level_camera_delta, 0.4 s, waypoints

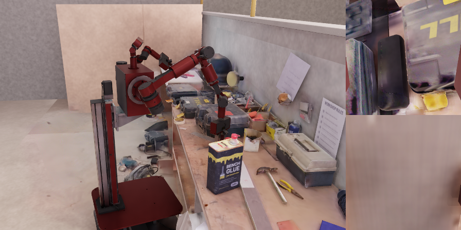R 301 831 1792, -1 100 1, -68 -1 -73, 56. L 4 518 2577, 73 62 28, 2 39 -92, 52. Base. Head -20 38. Camera 901, 0 34 94, 100 0 0

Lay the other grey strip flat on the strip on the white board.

R515399369515544510488 L500500500500500500498 B500500497 E501500
